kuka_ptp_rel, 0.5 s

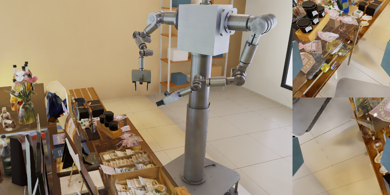R joints 85 -34 26 119 18 -65 -152, 117 -463 238, 0 0 -100, 64 -77 0, 82. L joints -82 -108 152 -69 -13 26 33, 254 -130 254, 17 -84 -52, -98 -20 0, 82. Torso joints 356. Base. Camera 1558 1012 916, -67 -66 -34, -70 71 0

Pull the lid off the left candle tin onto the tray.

SET_base({forward 24.1, left 3.4, turn_left 1.94})
